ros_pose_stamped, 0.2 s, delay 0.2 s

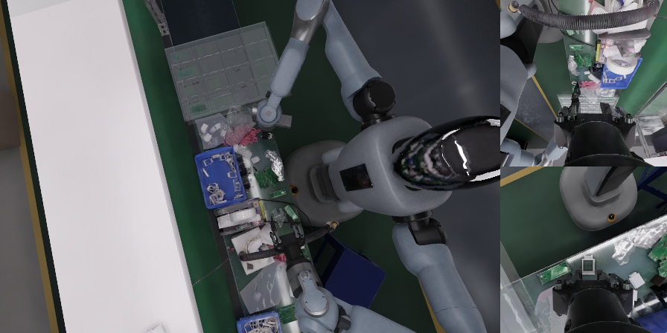R 281 -299 23, -1 2 -100, 40 91 1, 27. L 358 50 368, 0 -71 -70, 100 0 0, 45. Camera 436 -23 1200, -4 -13 -99, -96 27 0
right_pose: {position: {x: 0.2811, y: -0.2992, z: 0.0233}, orientation: {x: -0.206, y: -0.978, z: -0.008, w: 0.005}}
right_gripper: {position: 0.0266}
left_pose: {position: {x: 0.3576, y: 0.0496, z: 0.3680}, orientation: {x: 0.651, y: 0.654, z: -0.272, w: 0.272}}
left_gripper: {position: 0.0449}

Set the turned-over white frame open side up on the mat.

right_pose: {position: {x: 0.2817, y: -0.3004, z: 0.0191}, orientation: {x: -0.199, y: -0.980, z: -0.001, w: 0.000}}
right_gripper: {position: 0.0212}
left_pose: {position: {x: 0.3578, y: 0.0499, z: 0.3682}, orientation: {x: 0.651, y: 0.654, z: -0.272, w: 0.272}}
left_gripper: {position: 0.0448}
